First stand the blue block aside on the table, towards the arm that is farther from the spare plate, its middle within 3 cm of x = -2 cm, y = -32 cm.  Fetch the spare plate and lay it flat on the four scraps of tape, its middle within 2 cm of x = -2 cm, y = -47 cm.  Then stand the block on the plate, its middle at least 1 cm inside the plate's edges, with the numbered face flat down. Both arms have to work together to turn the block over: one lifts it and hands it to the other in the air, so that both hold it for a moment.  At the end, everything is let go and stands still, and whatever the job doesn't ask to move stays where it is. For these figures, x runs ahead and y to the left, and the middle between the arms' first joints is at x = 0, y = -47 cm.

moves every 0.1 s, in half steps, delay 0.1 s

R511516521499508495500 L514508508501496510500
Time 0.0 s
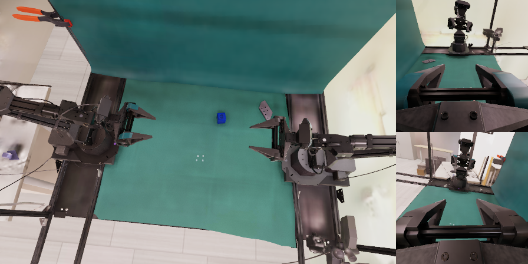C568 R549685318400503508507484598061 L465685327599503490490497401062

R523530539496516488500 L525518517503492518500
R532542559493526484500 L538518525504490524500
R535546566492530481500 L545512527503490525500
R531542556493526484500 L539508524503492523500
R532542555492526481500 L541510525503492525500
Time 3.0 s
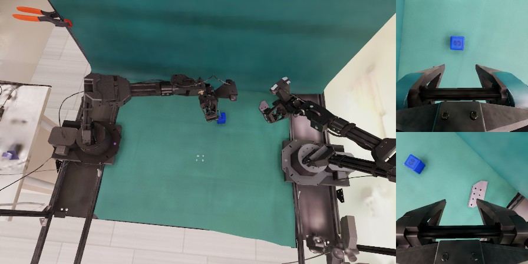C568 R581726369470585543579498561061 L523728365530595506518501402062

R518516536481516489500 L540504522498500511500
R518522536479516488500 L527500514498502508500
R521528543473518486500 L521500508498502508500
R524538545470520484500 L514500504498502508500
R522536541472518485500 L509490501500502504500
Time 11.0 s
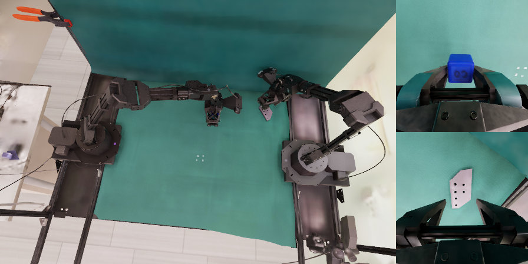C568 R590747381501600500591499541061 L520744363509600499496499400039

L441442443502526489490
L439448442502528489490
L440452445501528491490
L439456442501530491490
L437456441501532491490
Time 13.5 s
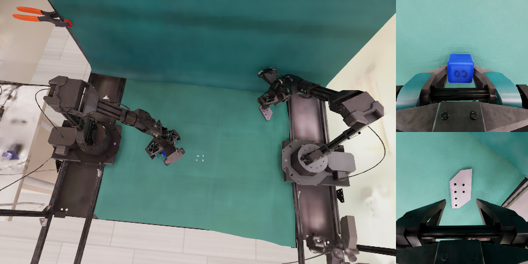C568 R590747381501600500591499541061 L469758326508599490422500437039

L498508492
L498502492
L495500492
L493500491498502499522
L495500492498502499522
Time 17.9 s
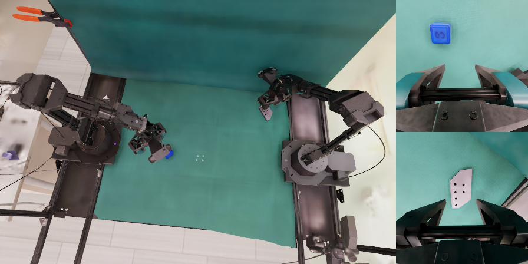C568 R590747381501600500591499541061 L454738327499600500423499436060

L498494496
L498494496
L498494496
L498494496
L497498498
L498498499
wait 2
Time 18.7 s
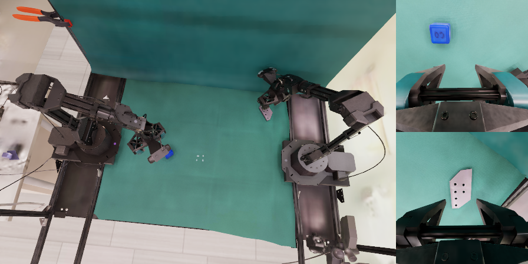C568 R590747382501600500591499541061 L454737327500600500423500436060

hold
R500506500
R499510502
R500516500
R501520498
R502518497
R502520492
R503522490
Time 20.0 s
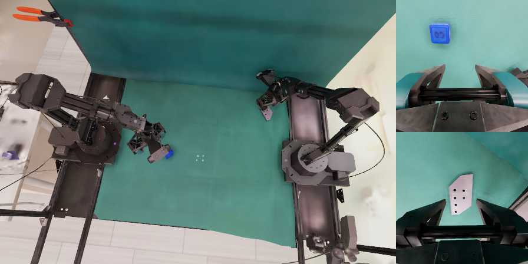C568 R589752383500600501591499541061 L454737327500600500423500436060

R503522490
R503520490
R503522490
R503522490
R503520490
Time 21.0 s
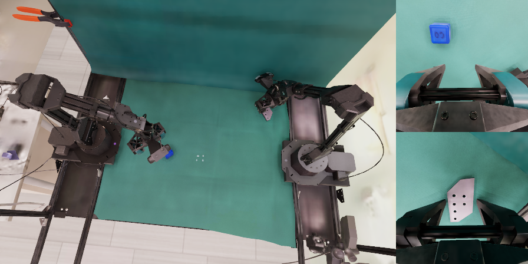C568 R589758383500600501591499541061 L454737327500600500423500436060

R503520490
R500500500500500500500
hold
R501500498
hold
R501498498
hold
R501498498500500500477
R501498498500500500477
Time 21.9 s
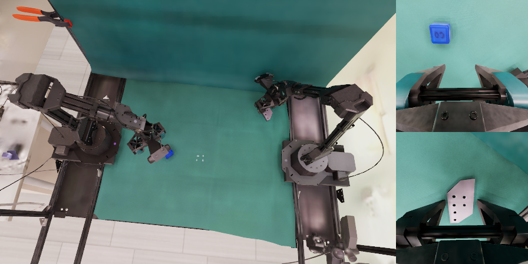C568 R589758383500600501591499541056 L454737327500600500423500436060

R501498498500500500486
R501498498500500500488
R501498498500500500488
R501498498500500500488
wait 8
R501488498
R500476500
R487456490
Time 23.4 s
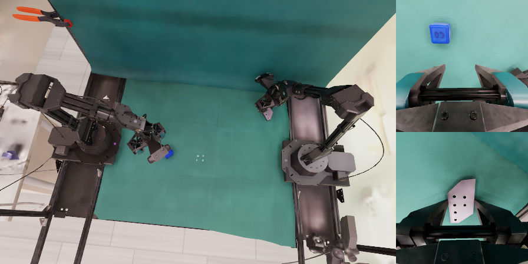C568 R589757382500600501591500541051 L454737327500600500423500436060

R473438483500496500490
R467444485
R450460475502488501490
R440472464502486501490
R431476459502484501490
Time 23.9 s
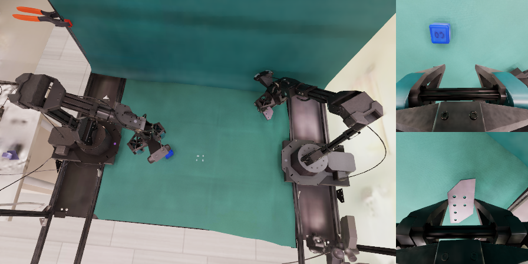C568 R585747378500600500590500544051 L454737327500600500423500436060

R427484454502484501490
R426492453502484501490
R427496454502484501490
R426496453502486501490
R426498453500488500490
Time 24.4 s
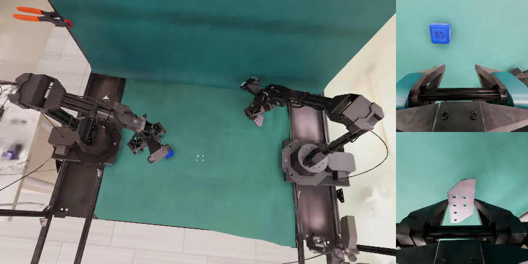C568 R571745367500600501584500554051 L454737327500600500423500436060

R427500454500486500490
R427502451500488500490
R425502450500490500490
R427502451501490498490
R428502449501490498490
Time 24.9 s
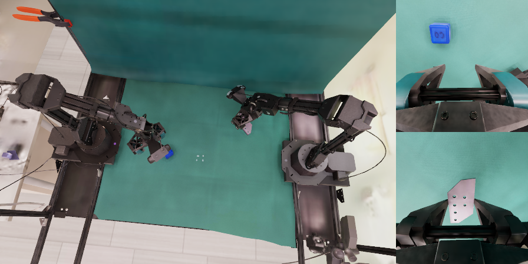C568 R556745357500600501580500560051 L454737327500600500423500436060

R426502448500492500490
R428502449500494500490
R426502448500494500490
R425502446
R426502448500494500490
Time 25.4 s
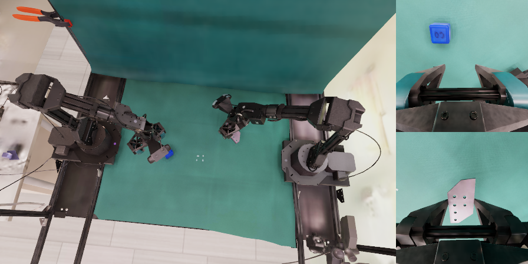C568 R542745346500600501578499563051 L454737327500600500423500436060

R427502447
R427502447
R428500445
R426502444
R425502446
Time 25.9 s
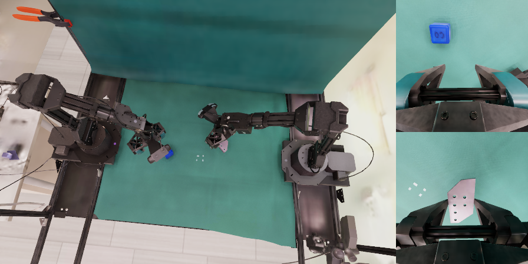C568 R528745335500600501577499564051 L454737327500600500423500436060

R428504445
R428510445
R428518445502496501490
R439520454
R451530461
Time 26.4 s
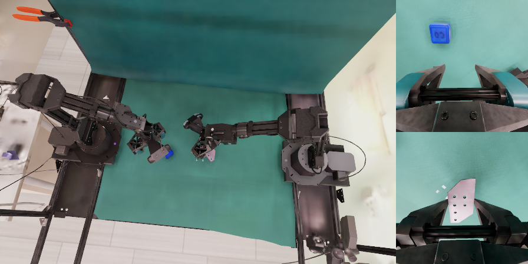C568 R514748325501600501576499565051 L454737327500600500423500436060

R458538470
R470540480
R479532488
R485524491
R488518493
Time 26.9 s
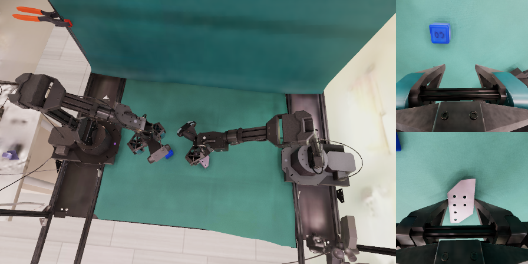C568 R509756321501600501576498565051 L454737327500600500423500436060

R491514492
R492514493
R493510491
R495506492
R496504491500496500514
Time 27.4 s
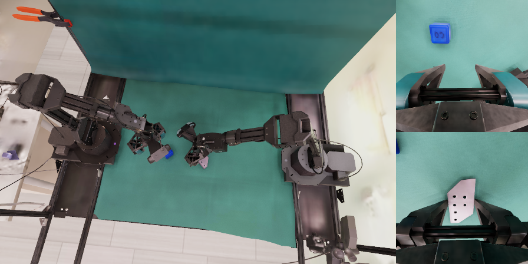C568 R508758321500600501576499565051 L454737327500600500423500436060

R496504491500496500511
R496504491500498500508
R495504492
R495504492
R495504492
R495494492
R496482491
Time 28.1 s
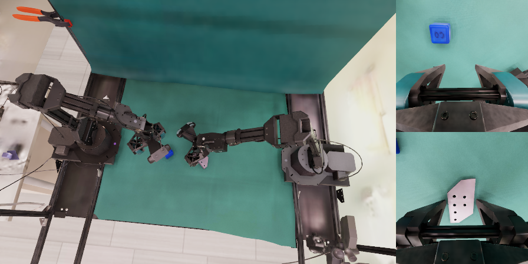C568 R508758321500600501576499565059 L454737327500600500423500436060

R501454491501498503500
R500426493502498508500
R497424493501498510500
R516426493501498517500 L520504498500502500500
R533430492502498524500 L539506493
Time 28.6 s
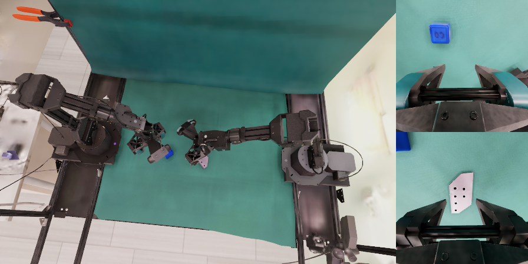C568 R509750320498600502576500565059 L454737327500600500423500436060

R532434494502498527500 L545504492
R535448493502498524500 L547502491498504499500
R537462492501500522500 L547502491
R536472494500500519500 L545502492
R531476495501498514500 L536500494
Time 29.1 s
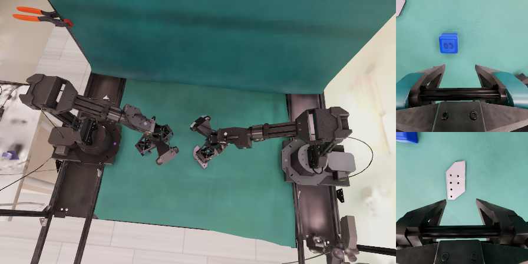C568 R517739320483598502575512565059 L462739326499600499422499437060

R524480496500498512500 L532498494499502497500
R520486498501498510500 L527498493
R511488497500500507500 L522498495
R504492498 L521496496
R501496498 L522496495501504498500
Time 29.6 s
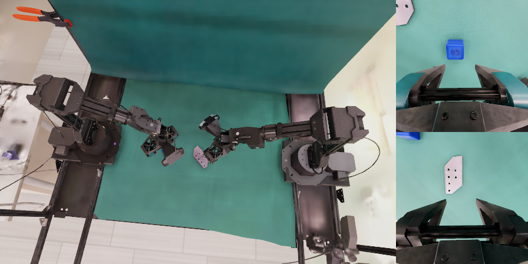C568 R522737319476597502574516566059 L467740325499600499422499438060

L525496494
R498496499 L524498496
R498496499 L518498497
R498496499 L514496497
R498496499 L509494496
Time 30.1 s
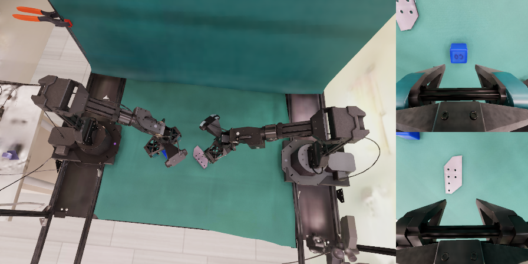C568 R522737319476597502574516566059 L470741324499600500421499438060

R498494499 L508494498
R498496499 L508494498
R498496499 L507494500
R498496499 L507494500
R498496499 L507494497
R498496499 L507494497
R498496499 L507494500
L507494500
R498496499 L507494500
R498496499 L507494500
R498496499 L507494500
R498496499 L505496499
R498496499 L503498499
R498496499 L503498499
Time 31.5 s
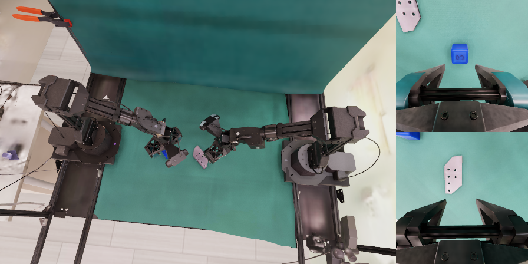C568 R522736319476597502574517566059 L470740324499600500421499439060

hold
hold
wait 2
L496528500
L491556499
R500498500502500508500 L488578500
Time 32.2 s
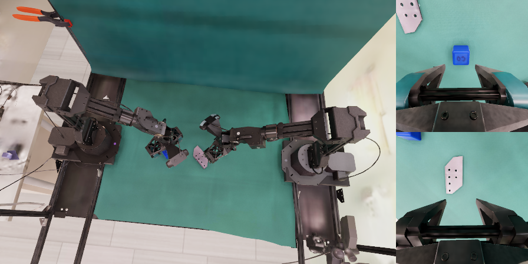C568 R522736319475597502574517566059 L471742324500600500421500439060

R500494500501500517500 L486584501
R500486500502500527500 L487572502
R500484500502500532500 L488556500
R499484502503500534500 L488532500
R499484502502500536500 L488518500
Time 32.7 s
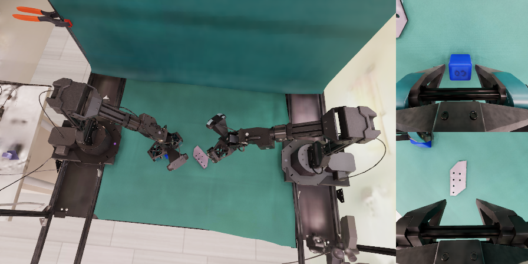C568 R522734319460591504570528566059 L471755324501600500421500439060

R501484503503500537500 L488508500499500502467
R501484503503500537500 L488506500499502502467
R501484503503500537500 L490492501499500497479
R501486503503500534500 L492478502498500492488
R500486504503502534500 L493460500497498477488
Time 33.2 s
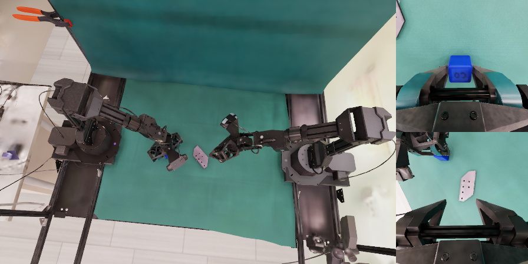C568 R522729319435576505559545567059 L470756324502600499420501439040

R500484504503502534500 L497448501496498465488
R501484505502502536500 L503446499494498456490
R501486505502502536500 L506450501495498455490
R501484505504500535500 L511456502495498455490
R502484508504500535500 L513458501495498455490
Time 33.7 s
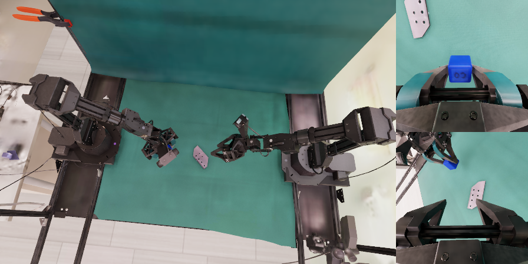C568 R522725319417555506544559567059 L472745324529596496424521439040

R504484509504502535500 L518462501492496455490
R502484508503502534500 L522462502492496455490
R505488508501502533500 L527464502492496455490
R505488508504502533500 L528466503494496456490
R505488508503502534500 L532466505495496455490
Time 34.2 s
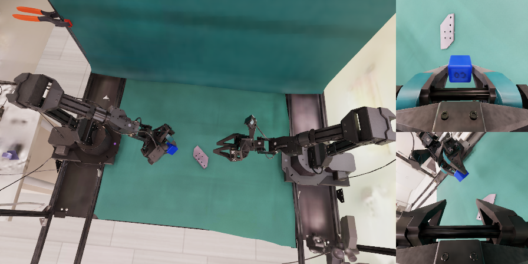C568 R522719320405529507526568568059 L478736323559580492435543437040

R505488508503502534500 L535466507495496455490
R505492508502502527500 L540466508492494455490
R505494508502502524500 L543468507492494455490
R505500508501502517500 L545472506492494455490
R505504508500502512500 L547476507494494456490
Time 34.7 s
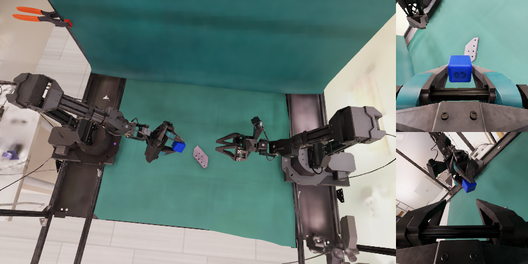C568 R523714321400504508509572569059 L488727323584554491454560435040

R504512505 L550476509493496458490
R504514505 L553476509493496458490
R502516504 L555474510493496458490
R502518504 L552472506493496461490
R502516504 L543476507494496468490
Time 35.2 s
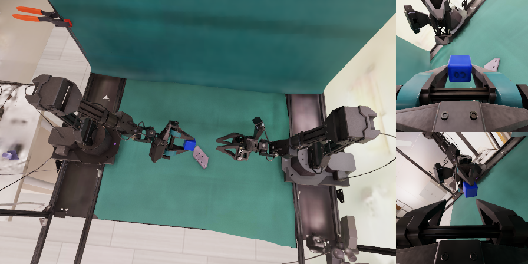C568 R523713321400499508505572569059 L499721324596525491476569432040

R502516504 L535480507494496475490
R502516504 L530484509494496480490
R502516504 L524486510496496484490
R502516504 L518488509497498486490
R502514504 L515488509496498488490
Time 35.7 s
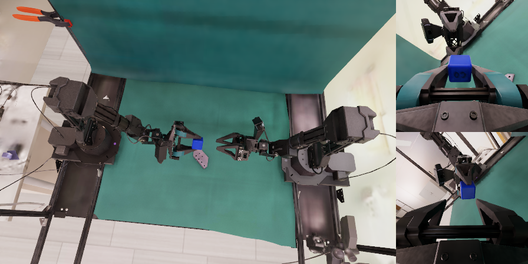C568 R523713321400500508505572569059 L506717324599509491488571431040

R501508503 L515490509496498488490
R501504503 L514488508496498488490
L512490507496498491490
L508492507497498493490
L502496508
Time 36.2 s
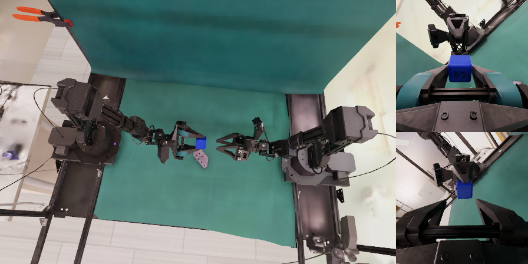C568 R523715321400501509506572569059 L509715324600502491493571430040

L500496507
L499496509
L499496509
L499496509
L499496509
L499496506
L499498506
L499496509
L499496509
L499496509
L499498509
L499496509
L499496509
L499496509
L499496506
L499496506
L499496506
L500498504
L499498506
L500498504
hold
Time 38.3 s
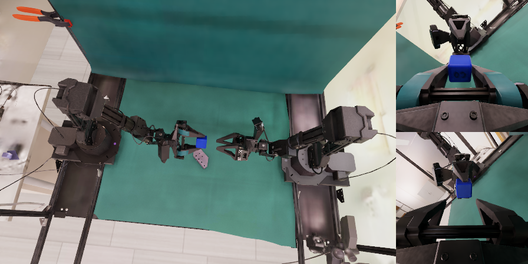C568 R523715321400501509507572569059 L510715324600500492494571430040

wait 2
R471500506
R448500513
R452496513
R453496512
R453494509
R454494510
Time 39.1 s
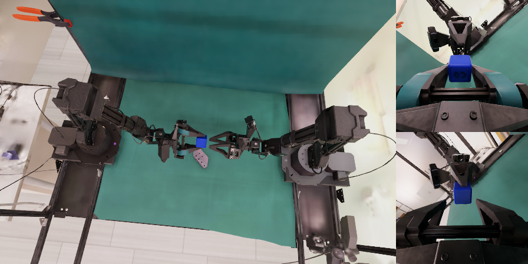C568 R515715323400502508507572569059 L510715325600500492494570429040

R460494509
R467494508
R475494506
R479494504
R479492504
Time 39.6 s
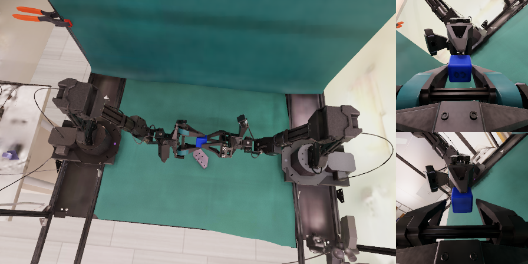C568 R509716324400502508507572569059 L510715325600500492494570429040

R479494504
R476492504
R479492504
R485492502
R492492502
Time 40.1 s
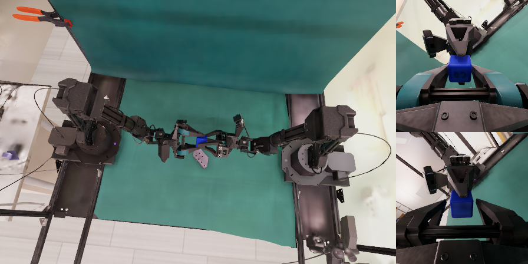C568 R505716324400502508507572569059 L510715325600500492494570429040

R495490501501500503467
R495490501501500503467
R495490501501500503480
R493490503501500503489
R493490503501500503489
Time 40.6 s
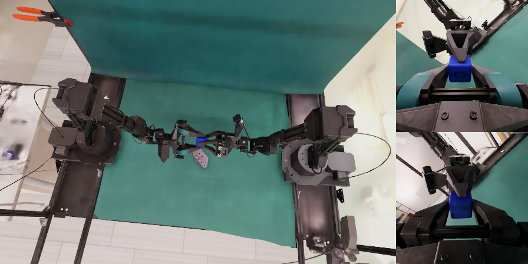C568 R505716325400502508508572569039 L510715325600500492494570429040

R495490501501500503490
R495490501
R495490501
R495490501
R495490501
R496492500
R496492500
R495492501
R495492501
R496492500
R495490501
R495490501 L498500499500500500522
R496490500 L500500500500500500522
R496492502 L501500498500500500515
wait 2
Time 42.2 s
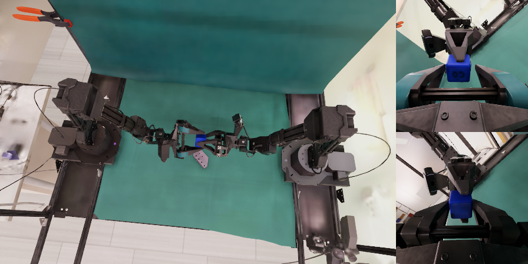C568 R504715325400501508507572570039 L510715325600500492495570429060

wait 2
L486500501
L473500502
L446496505
L429488506
L425486504
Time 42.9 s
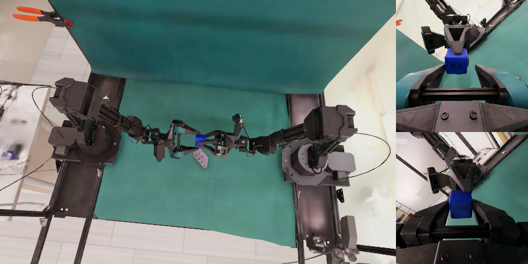C568 R504715325400501508507572570039 L504716326600502493494570429060

R501506498500500493490 L422486505
R502512497499500486490 L419490507
R503516495499500483490 L416490508
R502520492498500473490 L416490508
R503526488497498466490 L417488506
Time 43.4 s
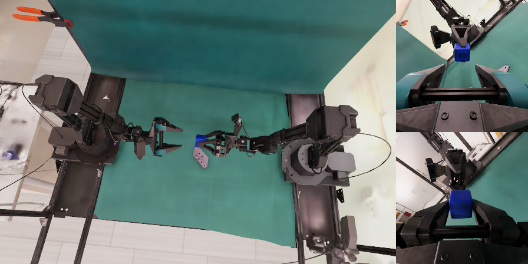C568 R505718325401510509514571569039 L486714327600500493494570429060

R501518487498498473490 L440492503
R501520482497498470490 L456496504
R501524482498498464490 L461500502
R501524482497496458490 L473502502
R502524480496496456490 L487504499
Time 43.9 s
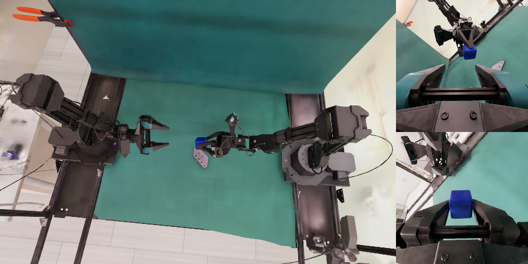C568 R505724324407535509532566568039 L475711328600499493495570429060

R502524480496496456490 L496506500
R504524481496498456490 L498506499
R503522483495498457490 L497506501
R501520482494498456490 L498506499
R502522485495498455490 L498506499
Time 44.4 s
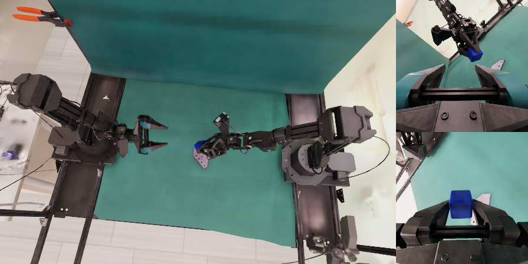C568 R506730323424565508552553566039 L474711328600499493495570429060

R505528484496498453490 L500504500
R504530486496498453490 L500504500
R504528486496496453490 L498506499
R505530484495498455490 L498506499
R506528487496498453490 L500504500
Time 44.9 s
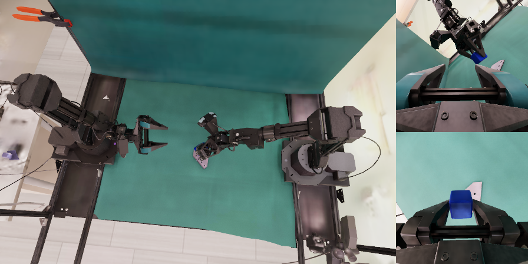C568 R507736322451587505567535565039 L474711328600499493495570429060

R506528487497498454490 L500504500
R506528487497498454490 L498506499
R504530489496498456490 L498506499
R504530489497500454490 L500504500
R504538489497500463490 L499504502
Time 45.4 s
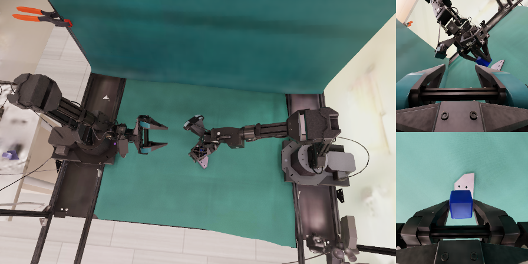C568 R508743321483598502575512565039 L474711328600499493495570429060

R503544490497500475490 L500504500
R502538492499500486490 L500504500
R501530491499500490490 L500504500
R501520491500498493490 L498506499
R501514491 L500506500
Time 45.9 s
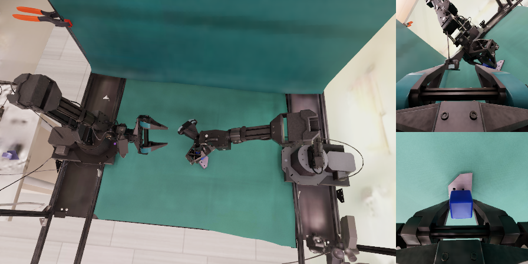C568 R509752321498600501576501565039 L474711328600499492495570429060

R501510491 L500504500
R500510493499500497490 L500504500
R501506491 L500506500
R501502491 L498506499
R502504492501500498523 L500504500
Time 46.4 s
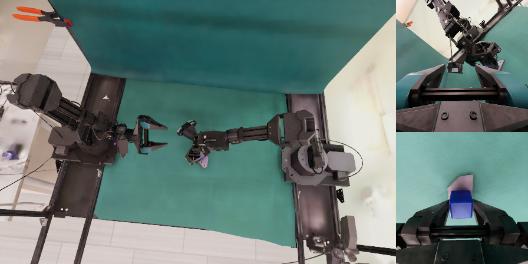C568 R509754321500600501576500565039 L474711328600499492495570429060

R502504492501500498523 L500504500
R502500492499498497516 L500504500
R502498492 L498506499
R502496489 L500504500
R500494493 L498506499
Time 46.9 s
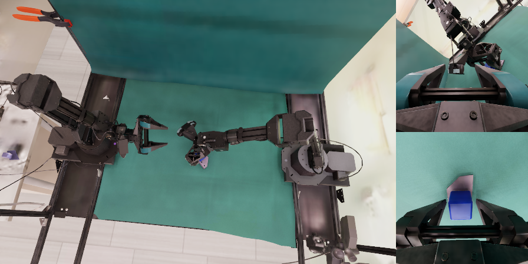C568 R509755321501600501576499565060 L474711328600499493495570429060

R501494491 L500504500
R502482492 L500504500
R502468492 L499504502
R503440490 L500506500
R501414491 L500506500
R501404491 L500504500
